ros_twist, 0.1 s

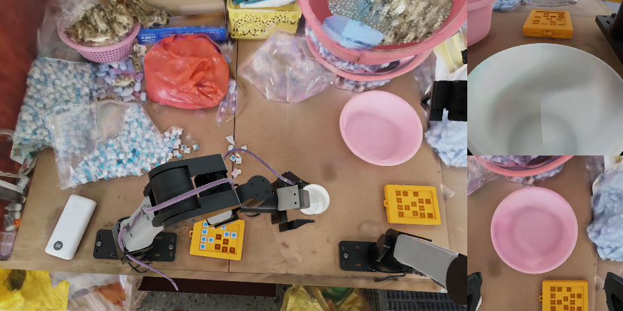R 276 -342 300, 46 0 -89, 1 -100 0, 90. L 124 -122 34, 7 -95 -31, -100 -8 2, 88. Camera -30 53 842, 32 2 -95, 5 -100 0

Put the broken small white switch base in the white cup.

right_twist: {linear: {x: 0.000, y: 0.000, z: 0.000}, angular: {x: 0.00, y: 0.00, z: 0.00}}
right_gripper: {position: 0.090}
left_twist: {linear: {x: 0.001, y: 0.172, z: 0.134}, angular: {x: 0.56, y: 0.09, z: -0.02}}
left_gripper: {position: 0.088}
